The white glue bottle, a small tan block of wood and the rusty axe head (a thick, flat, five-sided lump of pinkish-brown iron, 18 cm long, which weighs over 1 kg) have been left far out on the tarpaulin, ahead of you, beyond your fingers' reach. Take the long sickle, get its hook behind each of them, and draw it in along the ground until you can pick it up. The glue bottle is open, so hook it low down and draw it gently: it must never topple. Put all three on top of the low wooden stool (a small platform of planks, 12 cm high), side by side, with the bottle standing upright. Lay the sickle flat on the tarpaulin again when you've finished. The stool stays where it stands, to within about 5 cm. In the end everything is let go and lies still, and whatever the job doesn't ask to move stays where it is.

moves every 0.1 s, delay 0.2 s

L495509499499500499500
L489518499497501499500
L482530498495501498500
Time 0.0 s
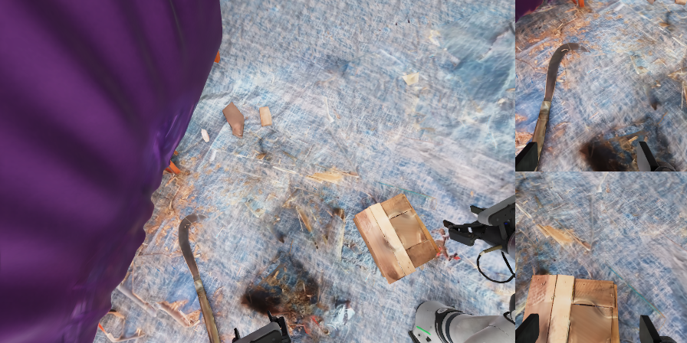C574 R640716280480587546590498543089e693673136 L496716213479586547590499544089e580671084

L474538497494502498500
L470541497493502499500
L468543497493502499494
L468543497493502499494
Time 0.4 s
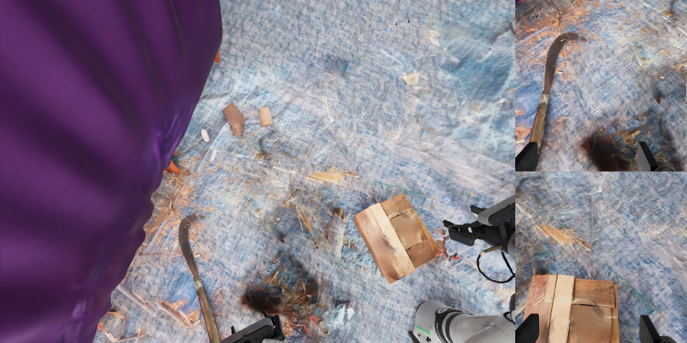C574 R640716280480587546590498543089e693673136 L492724212482588544590497543089e577667087

L468543496492502499495
L475531497494502500500
L475531497494502500500
L473532497494503500500
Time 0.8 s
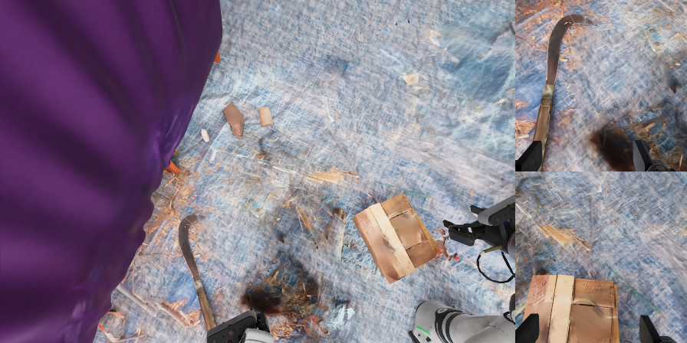C574 R640716280480587546590498543089e693673136 L484738211485592537591498542083e571658096

L469536496493503500500
L474526497495502500500
L473528498494502500495
L471530498494502500495
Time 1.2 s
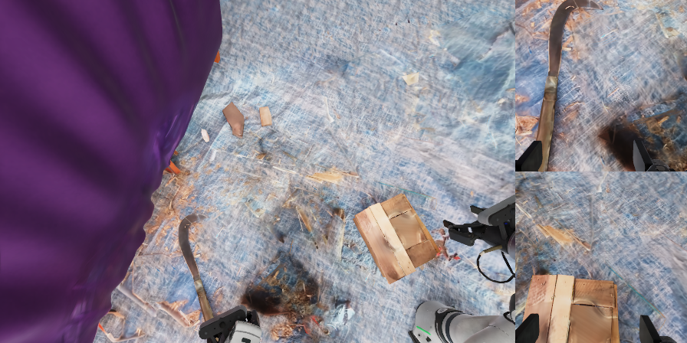C574 R640716280480587546590498543089e693673136 L480747210487594533591498541083e565652103

L468535497493503499500
L473527498494503500500
L473529499494503499500
L472531500494503499500
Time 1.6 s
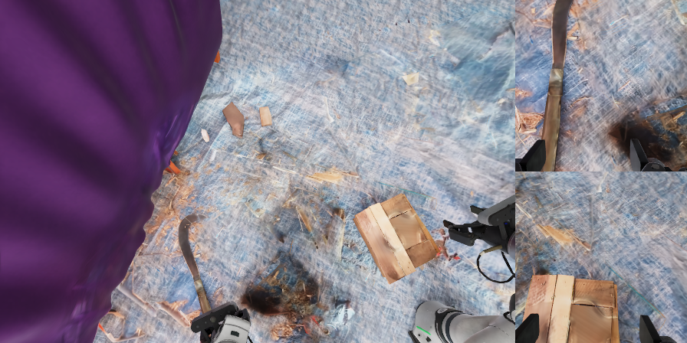C574 R640716280480587546590498543089e693673136 L474756209490595528592498540078e558647112

L470536500493503499500
L476528502495503499500
L476530504495503499495
L475532504495503499495
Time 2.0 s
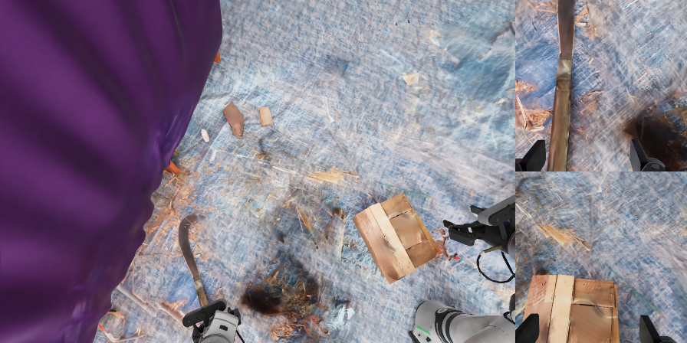C574 R640716280480587546590498543089e693673136 L467766207492597522592499539078e549644122

L472536504494503498500
L478528504496502498500
L477529505496502499500
L478527505496503499500
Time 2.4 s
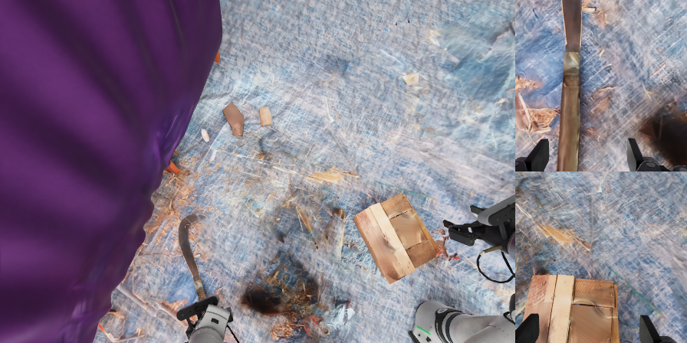C574 R640716280480587546590498543089e693673136 L462775206494599516593500538073e541643133

L479526504496503499500
L480524504496502499500
L482520504497502499500
L486513505
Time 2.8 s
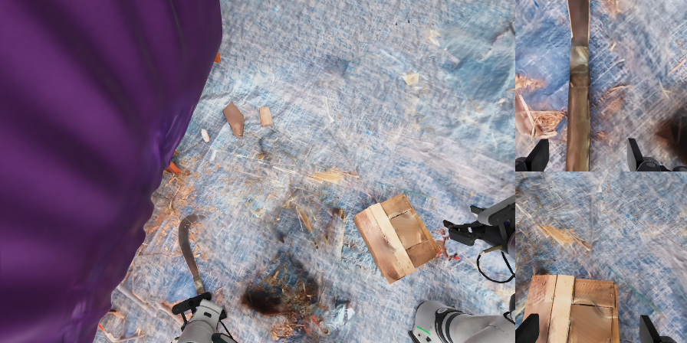C574 R640716280480587546590498543089e693673136 L457784206496599511593500536073e534644143

L488510505
L490507504
L491507504500502500500
L491507503
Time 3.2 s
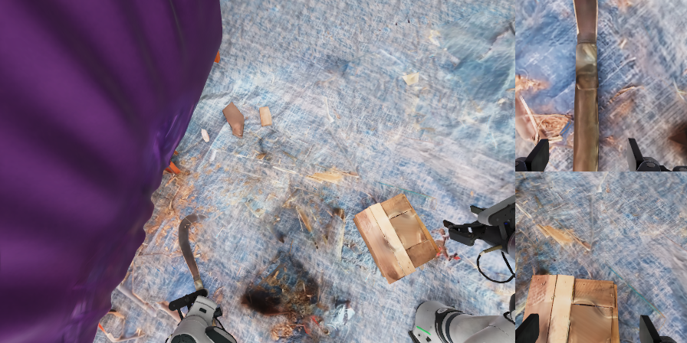C574 R640716280480587546590498543089e693673136 L453789206497600508593500536073e529646150

L491507503499502500500
L491507503
L492506503
L494503503
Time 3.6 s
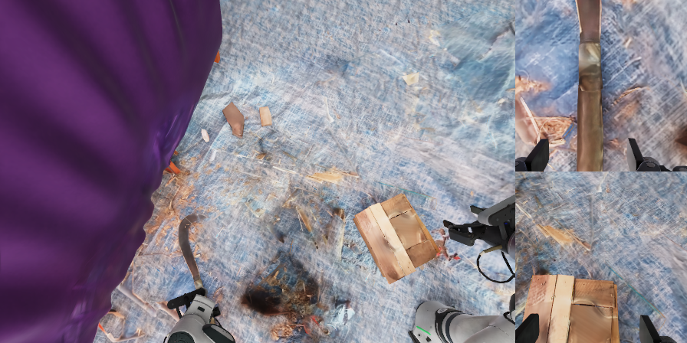C574 R640716280480587546590498543089e693673136 L452791206498600507594500535073e527647153

L495501503
L496499503
L496498504
L497498503
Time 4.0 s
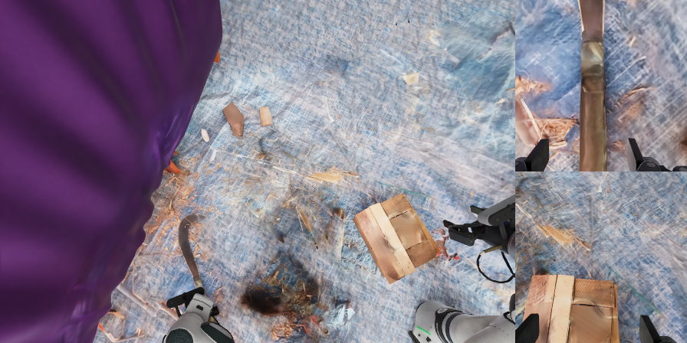C574 R640716280480587546590498543089e693673136 L451793205498600506594500535073e526648155

L497498503
L498498502
L499499502
hold
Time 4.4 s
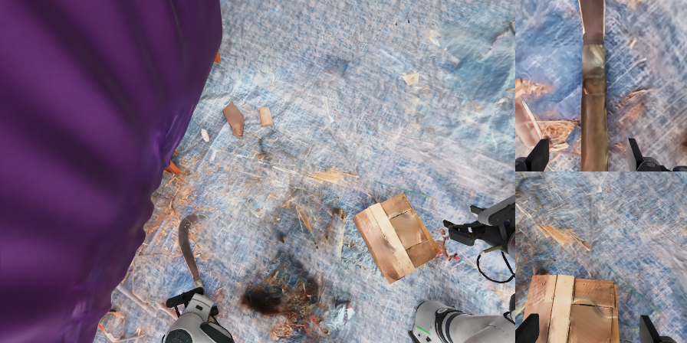C574 R640716280480587546590498543089e693673136 L450793206498600507594500535073e526648155

hold
hold
hold
hold
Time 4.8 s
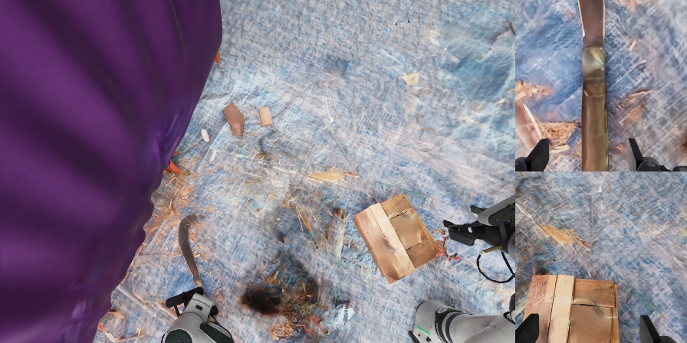C574 R640716280480587546590498543089e693673136 L450792206498600507594500534073e526648156

hold
L501510499
L502521499
L502535499499499500500
L503545500
L504539501
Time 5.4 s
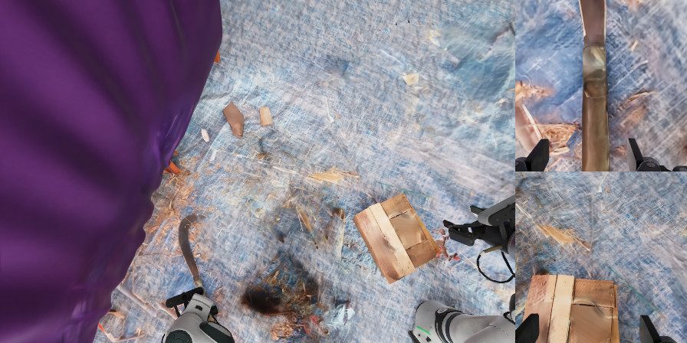C574 R640716280480587546590498543089e693673136 L450795206497600508594500535073e525649158

L503534501
L500528502
L498522502
L497519502
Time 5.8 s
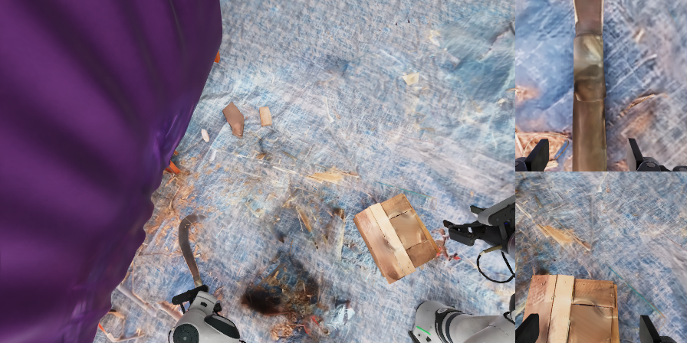C574 R640716280480587546590498543089e693673136 L451806206497600506594501535073e521653166

L498517502
L498515503
L499511503
L499506503
